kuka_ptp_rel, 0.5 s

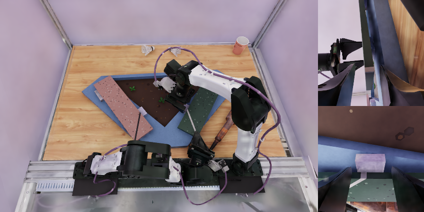R joints 39 113 88 -60 -2 -21, 283 -85 71, 4 7 -100, 87 -50 0, 62. L joints -97 133 60 54 -69 73, 127 -133 60, 90 -43 -12, -11 5 -99, 37. Camera -122 44 838, 46 -1 -89, -2 -100 0

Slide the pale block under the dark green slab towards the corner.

R: PTP_REL {A1 0.00, A2 0.48, A3 -1.68, A4 2.14, A5 -0.01, A6 -0.01}
L: PTP_REL {A1 0.58, A2 0.64, A3 0.20, A4 0.45, A5 -0.11, A6 0.17}
L: GRIP(0.0)
